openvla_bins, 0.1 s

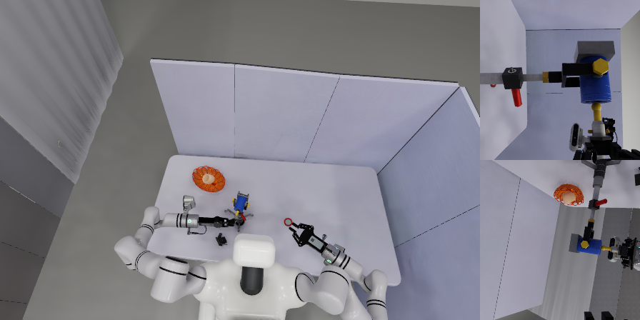R 200 254 1090, -80 -53 30, -60 77 -24, 14. L -35 260 1189, 100 5 0, 2 -49 -87, 23. Camera 1399, 2 -50 -86

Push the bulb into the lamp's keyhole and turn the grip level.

128 128 128 128 128 128 56 128 127 129 128 128 128 44
